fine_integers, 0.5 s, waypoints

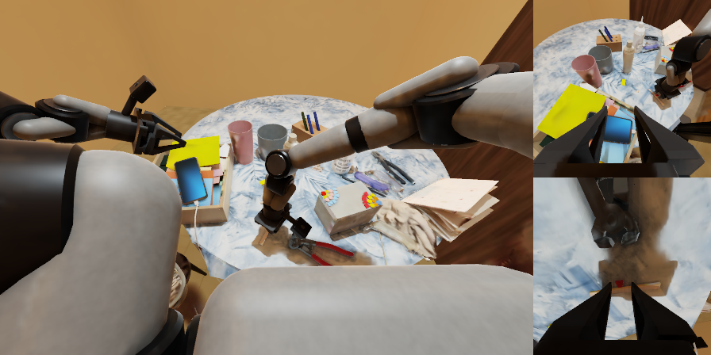R 346 47 20, 0 0 -100, -80 59 -1, 30. L 445 282 291, 43 -69 -58, -85 -53 0, 42. Base. Camera 66 61 540, 69 1 -72, -1 -100 -2
34637,4717,1952,-14140,28041,-94,3002,44461,28210,29051,21438,-11926,11135,4154,0,0,0

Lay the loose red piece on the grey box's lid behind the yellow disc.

34694,4859,1382,-14173,28013,-41,2433,44457,28217,29070,21437,-11948,11139,4145,-27,-16,1
